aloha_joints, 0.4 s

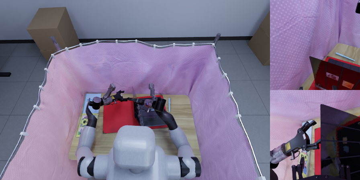R joints 28 14 -25 -105 119 41 -63, 484 32 223, 46 69 -56, 6 -66 -75, 71. L joints -27 25 14 -83 -11 29 -52, 567 104 179, 52 -76 -39, -83 -56 0, 71. Camera -123 -12 1240, 57 3 -82, 1 -100 -3
[-0.467, 0.435, 0.245, -1.447, -0.193, 0.515, -0.905, 1.00, 0.497, 0.244, -0.438, -1.826, 2.072, 0.724, -1.101, 1.00]

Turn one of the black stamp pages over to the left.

[-0.367, 0.545, 0.201, -1.491, -0.195, 0.524, -0.933, 1.00, 0.495, 0.430, -0.442, -1.823, 1.985, 0.829, -1.062, 1.00]
